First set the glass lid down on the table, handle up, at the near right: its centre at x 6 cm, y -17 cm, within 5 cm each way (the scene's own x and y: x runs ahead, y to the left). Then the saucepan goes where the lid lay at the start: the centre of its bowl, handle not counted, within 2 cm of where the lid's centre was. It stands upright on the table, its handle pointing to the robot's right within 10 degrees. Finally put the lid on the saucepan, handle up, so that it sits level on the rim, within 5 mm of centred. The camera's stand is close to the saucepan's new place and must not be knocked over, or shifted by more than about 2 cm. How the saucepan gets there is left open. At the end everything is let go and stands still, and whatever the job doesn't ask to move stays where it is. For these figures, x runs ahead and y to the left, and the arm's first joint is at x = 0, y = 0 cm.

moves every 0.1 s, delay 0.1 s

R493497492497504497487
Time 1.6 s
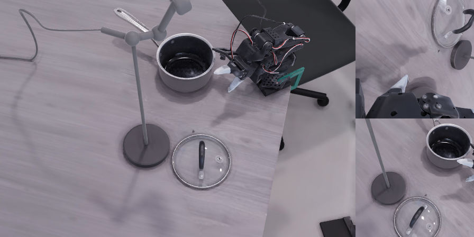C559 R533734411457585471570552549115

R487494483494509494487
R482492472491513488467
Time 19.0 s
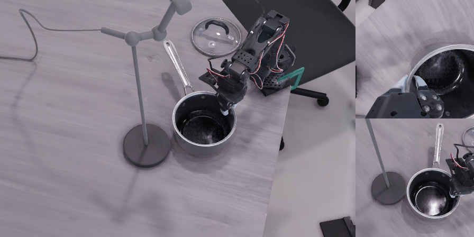C559 R533734392498600498578502563008

R502500472
R498499476
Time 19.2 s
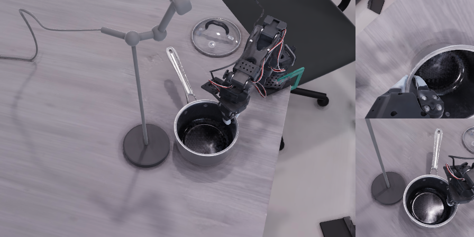C559 R535734386499600499578502563008

R497500480
R498500484500499500493
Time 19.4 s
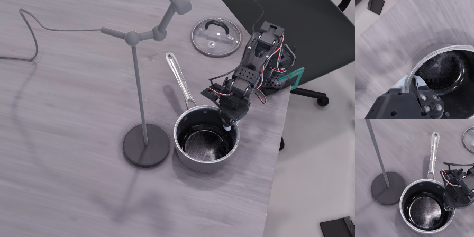C559 R534734382499600500577501563008

R498500487
R498500489
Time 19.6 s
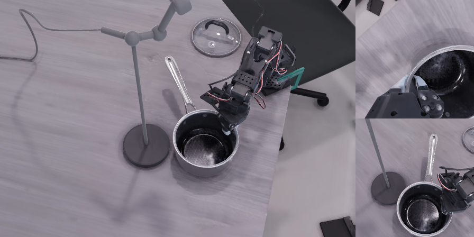C559 R534734380499600500578501563008

R498500490
R497500491
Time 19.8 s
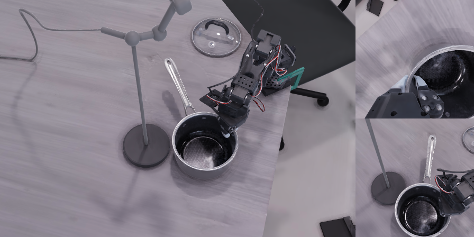C559 R533734378499600500578501563008

R497500491
R497499491
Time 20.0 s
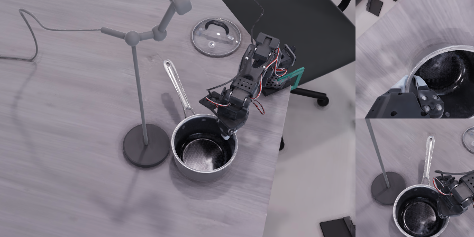C559 R533734377499600500578501563008

R497499492
R498499495
